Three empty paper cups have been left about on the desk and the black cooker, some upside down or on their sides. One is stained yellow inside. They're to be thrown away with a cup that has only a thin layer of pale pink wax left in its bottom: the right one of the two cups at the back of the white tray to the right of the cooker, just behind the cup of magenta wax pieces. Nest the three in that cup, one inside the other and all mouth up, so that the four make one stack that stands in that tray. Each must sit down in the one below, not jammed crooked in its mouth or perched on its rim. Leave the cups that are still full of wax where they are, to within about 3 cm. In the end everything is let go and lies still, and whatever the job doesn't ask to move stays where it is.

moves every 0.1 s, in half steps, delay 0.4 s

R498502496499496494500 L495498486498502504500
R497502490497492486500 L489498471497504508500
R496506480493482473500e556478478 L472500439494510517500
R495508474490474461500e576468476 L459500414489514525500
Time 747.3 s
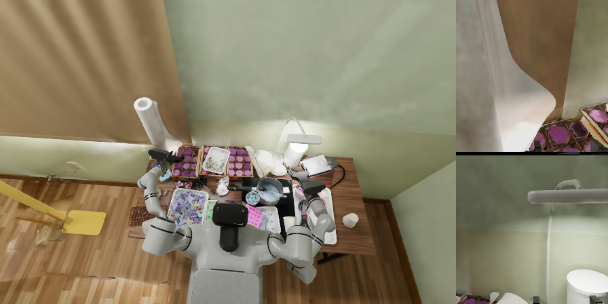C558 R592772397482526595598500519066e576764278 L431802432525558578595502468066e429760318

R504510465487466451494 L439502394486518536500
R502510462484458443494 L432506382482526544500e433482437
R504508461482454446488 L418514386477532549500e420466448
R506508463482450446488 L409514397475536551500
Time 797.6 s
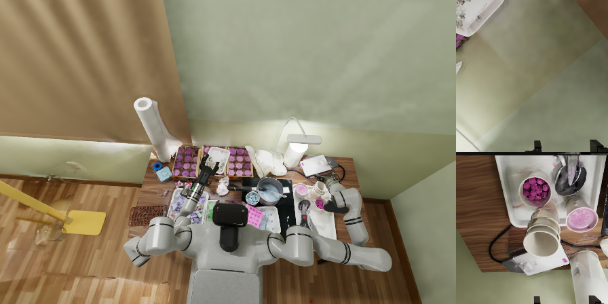C558 R627770381519575563402507520064e623718278 L486759400541486590430432522065e415757288

hold
hold
hold
hold
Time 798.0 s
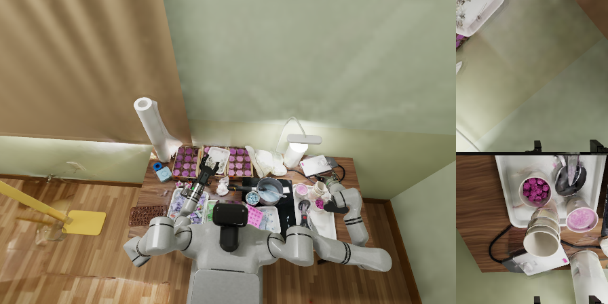C558 R627770381519575563402507520064e623718278 L486759400541486590430432522065e415757288

done
